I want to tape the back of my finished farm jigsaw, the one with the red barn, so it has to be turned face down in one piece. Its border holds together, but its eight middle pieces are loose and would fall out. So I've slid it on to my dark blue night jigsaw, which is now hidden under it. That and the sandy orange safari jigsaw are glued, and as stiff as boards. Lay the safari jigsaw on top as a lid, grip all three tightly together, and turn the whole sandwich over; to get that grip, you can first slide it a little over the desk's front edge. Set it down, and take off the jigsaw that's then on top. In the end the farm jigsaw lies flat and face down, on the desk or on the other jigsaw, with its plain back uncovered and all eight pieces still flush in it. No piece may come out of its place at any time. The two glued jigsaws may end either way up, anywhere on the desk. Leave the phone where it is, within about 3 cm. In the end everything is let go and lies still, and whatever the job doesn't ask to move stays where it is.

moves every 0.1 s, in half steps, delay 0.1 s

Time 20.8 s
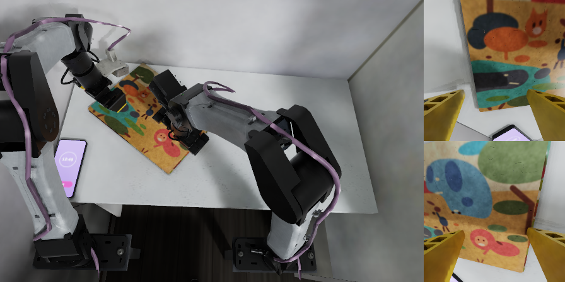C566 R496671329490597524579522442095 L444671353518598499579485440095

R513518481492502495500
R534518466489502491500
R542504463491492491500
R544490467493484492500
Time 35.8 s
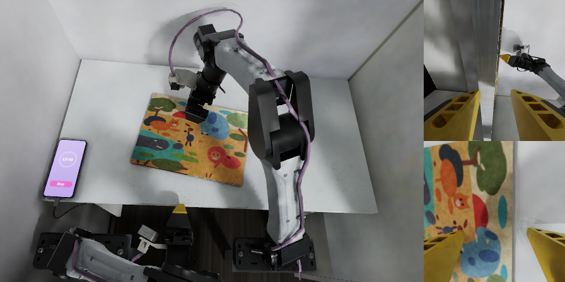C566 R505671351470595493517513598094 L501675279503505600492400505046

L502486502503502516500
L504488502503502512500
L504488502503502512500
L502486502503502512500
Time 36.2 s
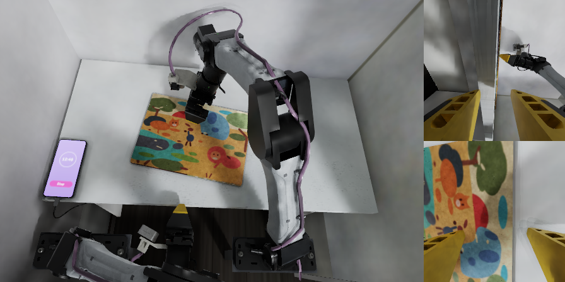C566 R505671351470595493517513598094 L501675279503505600494400505046

L502486502503502512500
L502488502503502510500
L502488502503502510500
L504488502503502510500
L502488502503502510500
L502486502503502510500
L502486502503502510500
L504488502503502510500
R500506500 L504488502503502510500
R502514500 L502488502503502510500
R500520498 L502486502503502510500
R500522500 L502486502503502510500
R495518486494498502500 L504488502503502510500
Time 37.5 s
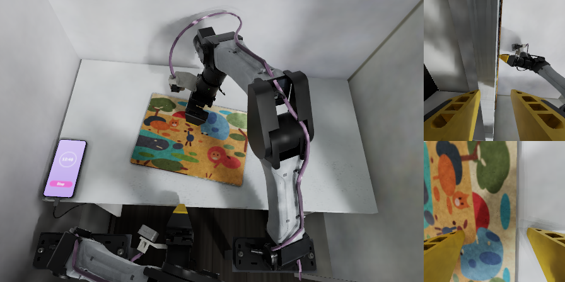C566 R506673350471595491517515597094 L501675279503505600495400505046

R492514470488498503500 L504488502503502510500
R486512443482496503500 L504488502503502510500
R480510413476494504500 L502486502503502510500
R480508409474494502500 L502486502503502510500
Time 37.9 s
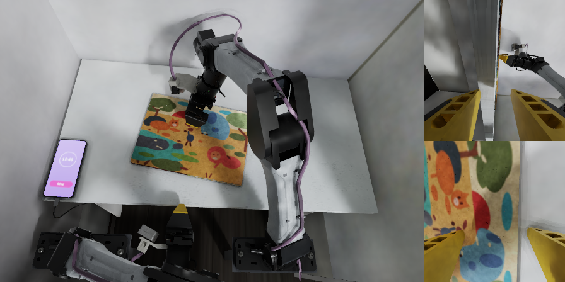C566 R505674349470595491517515597094 L501675279503505600495400505046

R477504393476490500500 L502488502503502510500
R478506387480490497500 L502488502503502510500
R485506397480492497500 L502488502503502510500
R485502393480490497500 L502488502503502510500
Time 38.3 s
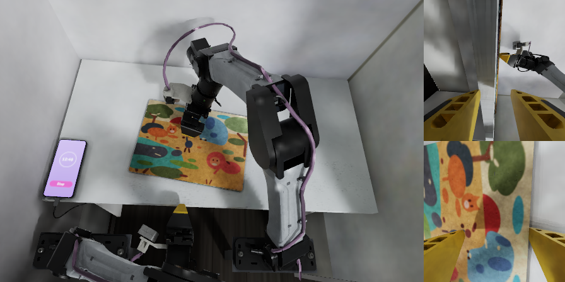C566 R502673339469594487513517598094 L501675279504505600495400505046

R487506395482492497500 L502488502503502510500
R490510386482490497500 L502488502503502508500
R488506387482490495500 L502488502503502508500
R494508408482492495500 L502490500502500506500
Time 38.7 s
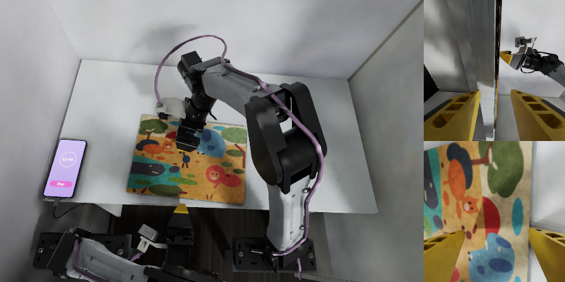C566 R498673328470594485507518598095 L501674279504505600496400505046

R494510408484492497500 L502492500
R497508404484492495500 L500492500
R498506410481492493500 L500494500
R503510428482496495500 L500494500
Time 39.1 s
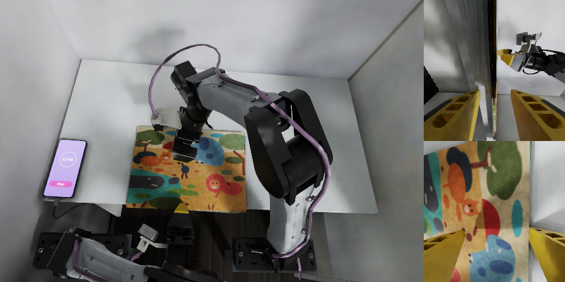C566 R496673321470594484504518598095 L501674279504504600498400504046

R508514435484496495500 L500494500
R510514439481496493500 L500494500
R510512437481496493500 L500494500
R509508433481496493500 L500496500
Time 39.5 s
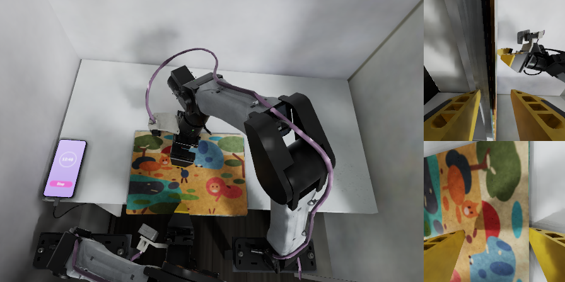C566 R495673319470594485502517599095 L501674279504504600499400504046

R509504429481494493500 L500496500
R509502433479496491500
R512502443479498491500
R515498449481498493500
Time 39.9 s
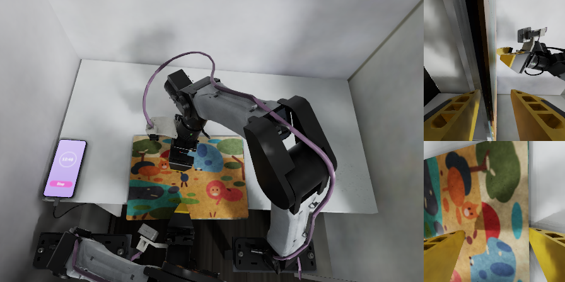C566 R494673316470594484501517599095 L501673279504504600500400504046

R517498453481498493500
R517498453481498493500
R500500500500500500500
hold
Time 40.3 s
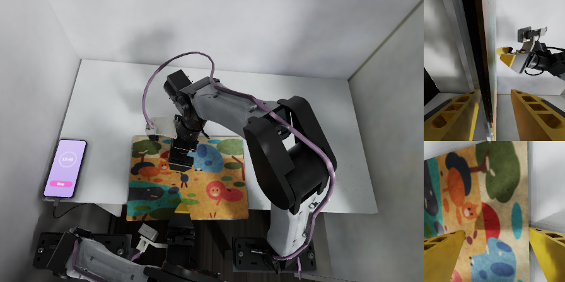C566 R494673316470594484501517598095 L501673279504503600499400504046

hold
hold
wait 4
R501492510 L498500500500500500460
R501484520 L498500498500500500460
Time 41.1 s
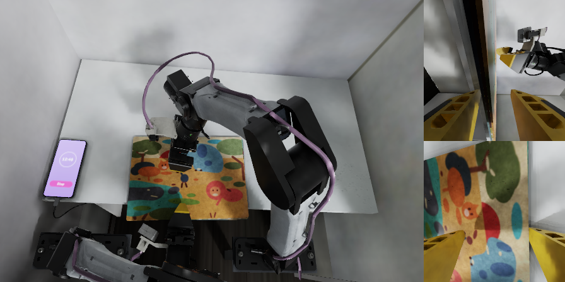C566 R494673316470594484501517598095 L501673279504503600499400504035

R508458522506520496500 L498500498500500500476
R515434521516538493500 L498500498500500500494
R547402517525560488500 L498500498500500502495
R577370517535574484500 L498500498500500502495
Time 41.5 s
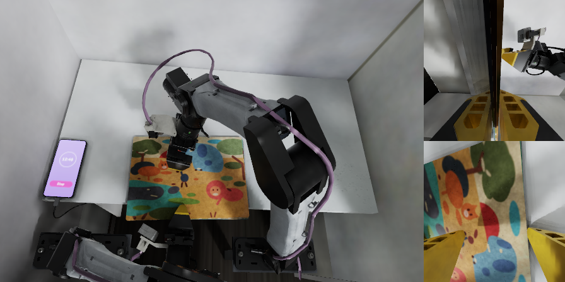C566 R495671316472595485510518598095 L501673279504503600499400503006

R605362513537578483500
R623374512535576482500
R641396506529572480500
R648408502525568478500
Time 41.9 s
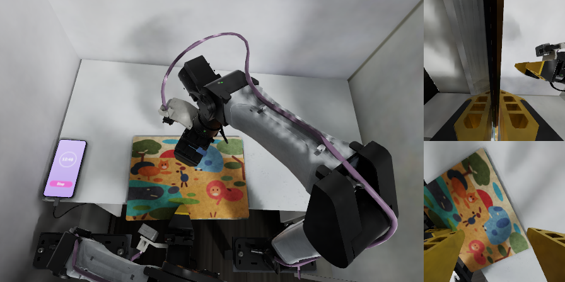C566 R508651315476597508543503590095 L501673279504503600499400503006

R650412496525560480500
R652410492525556482500
R653412487523550482500
R653414485521548483500
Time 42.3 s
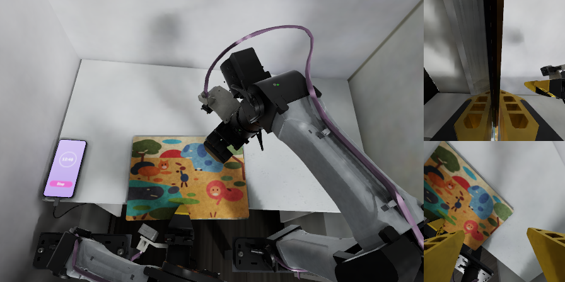C566 R529638314488597522568492573095 L501673279504503600499400503006

R653416483521544483500 L500496500
R649410484523540482500 L500492500
R649408484525536482500 L500488500498500500495
R647408482525532482500 L500484500
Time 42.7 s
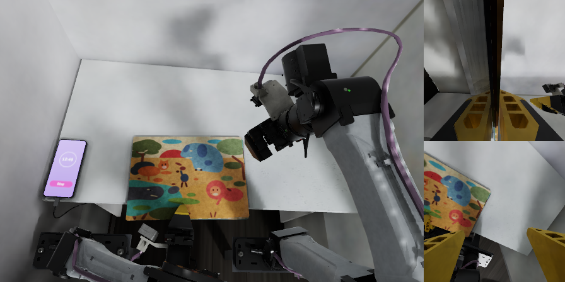C566 R552627311499596529584485552095 L501673279504503600499400503006

R647412480523530480500 L502480500
R645414478521528481500 L502480500
R643414476521528479500 L502480502498502500495
R641416476521526481500 L504478502
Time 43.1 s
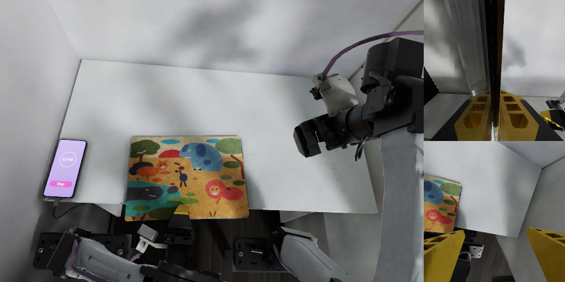C566 R576616308512593535593476529095 L501672279502504600499400505006

R619428482519524481500 L504476502496504498495
R601440489517522483500 L506478502
R560456498513510485500 L506482500
R532466502511502487500 L508488499
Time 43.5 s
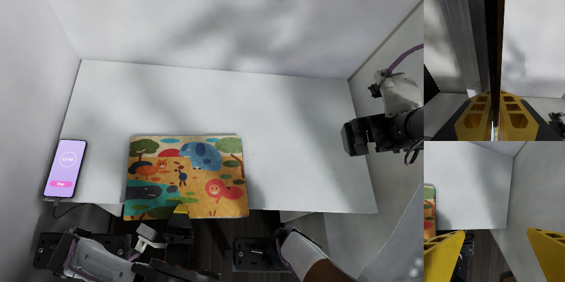C566 R595608304523590537595471511095 L500669279503506600499400506006

R516470505511498487500 L508490501
R512472505511498487500 L508490501
R514472503511500487500 L508490501
R514472503511500487500 L508490501
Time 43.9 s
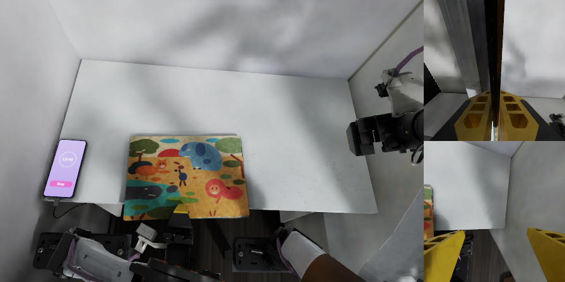C566 R596608304523590537595471511095 L500669279502507600499400507006

R514472503511500487500 L508490501
R514472503511500487500 L508490501
R516472503511502487500 L508490501
R516472503511502487500 L508490501
R516472503511502487500 L506490502
R514472503511502487500 L506494500
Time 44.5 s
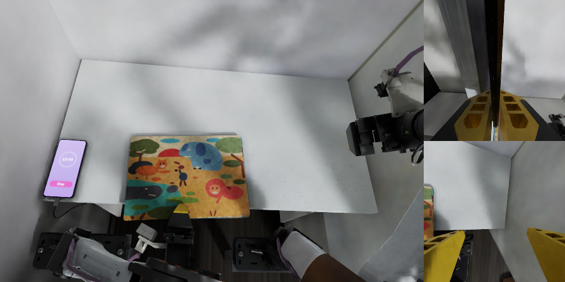C566 R596608304523590537595471512095 L501669279503507600498400507006

R514472503511502487500 L504496500
R516472503511502487500 L504496500
R516472503511502487500 L504496500
R516472503511502487500 L504498500
R514472503511502487500 L504498500
R516472503511502487500 L504496500
R516472503511502487500 L504496500
R516472503511502487500 L504498500
R514472503511502487500 L504498500
R514472503511502487500 L504496500
R514472503509500487500 L504496500
R514472503509502487500 L504498500
R514474503509502487500 L504498500
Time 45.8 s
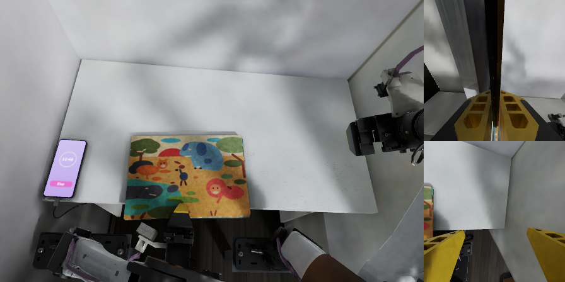C566 R596607304523590538595471512095 L501668279503507600498400507006

R514476503509502487500 L504496500
R514476501509502487500 L504496500
R514476501509502487500 L504498500
R514476501509502487500 L506472502500504494495
R514476501509502487500 L506448504497506484495
R514476501509502487500 L508402505494510466495
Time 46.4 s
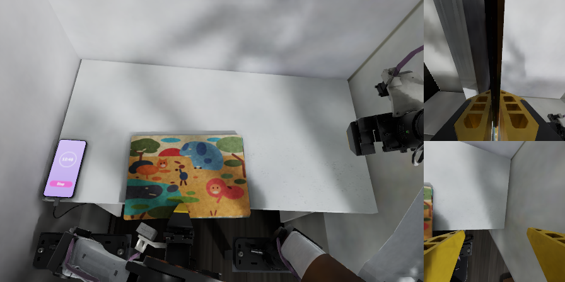C566 R596607304523589538595470512095 L501667279503507600496400508006

R512478501507502489500 L513370507493514454495
R510484501505502492500 L517356507494516444495
R508490501504502496500 L521352509496518440495
R506494502 L519364509498514440495
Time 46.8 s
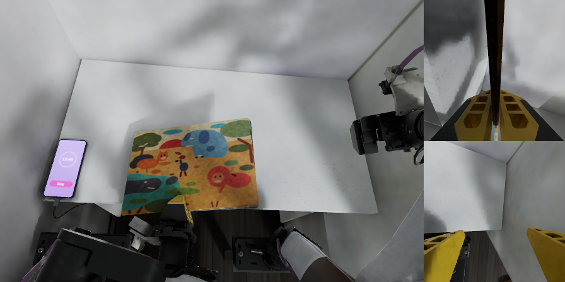C566 R597605304527587541594466511095 L500647280508514599466407516006

R506496500 L515374509500510436495
R504496500 L518392505499508432495
R504496500 L524398502499506426495
R504496500 L526408502500502418495
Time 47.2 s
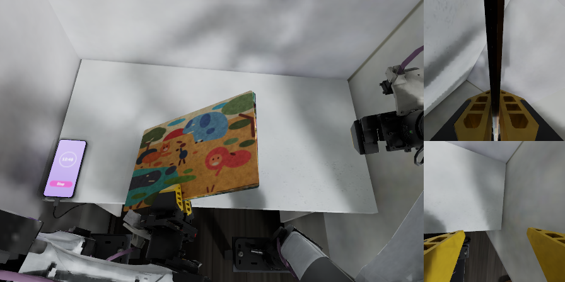C566 R597605304527587541593466511095 L498631282514518597439424523006

R504496500 L528414502500498410495
R504496500 L530426500500496406495
R504496502 L526432500499496402495
R502496502 L522438500499494398495
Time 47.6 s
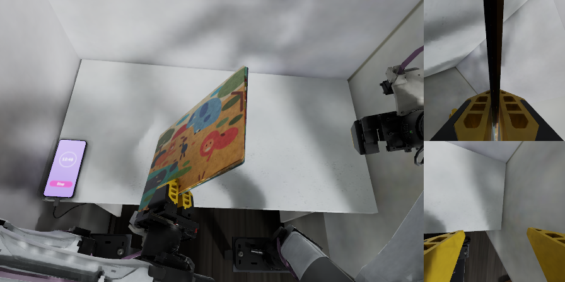C566 R598605304527587541593466511095 L498623282516520597416451524006

R502496500 L522444500497492394495
R502496500 L526454500497492392495
R502496500 L526462498496490390495
R502496500 L526472498496490388495
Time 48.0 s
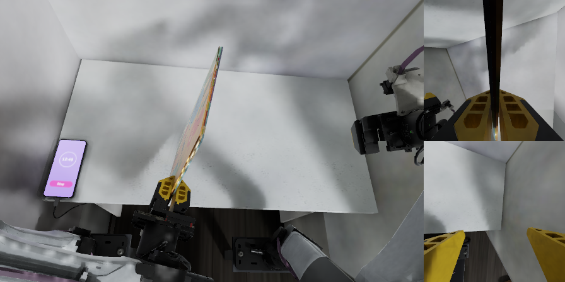C566 R598605304527587541593466510094 L498621282517521596403487520006

R502496500 L528484498496488386495
L528500496498488390495
L528514494498488390495
L526530494499488394495
